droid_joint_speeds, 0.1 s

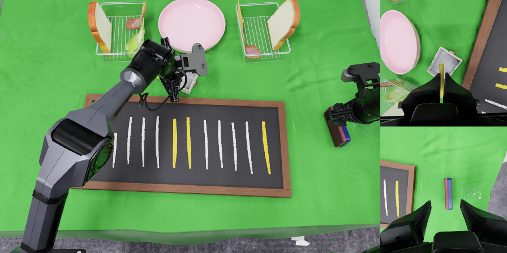R joints -15 101 -66 5 46 -27, 356 -390 109, 21 3 -98, 14 -99 0, 64. L joints -28 141 -118 4 49 50, 511 35 59, 38 -15 -91, -92 -15 -36, 8. Camera 13 6 871, 39 -1 -92, -1 -100 1

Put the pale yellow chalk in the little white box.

[-0.02, 0.07, 0.01, 0.01, -0.06, -0.02, 0.37, -0.04, 0.14, -0.26, 0.01, 0.08, -0.03, 1.00]
